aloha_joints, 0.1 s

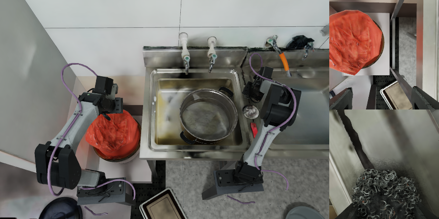R joints -22 122 77 -19 -5 12, 448 -478 168, 42 -8 -90, -51 -85 -16, 40. L joints -14 84 65 -47 -1 -11, 330 231 315, 39 -8 -92, -7 -100 6, 53. Camera -127 23 1137, 46 -2 -89, -7 -100 -1
[-0.241, 1.462, 1.130, -0.827, -0.014, -0.184, 0.59, -0.386, 2.138, 1.337, -0.332, -0.083, 0.201, 0.44]

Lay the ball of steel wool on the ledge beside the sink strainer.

[-0.241, 1.462, 1.130, -0.827, -0.014, -0.184, 0.60, -0.387, 2.123, 1.332, -0.330, -0.079, 0.197, 0.00]
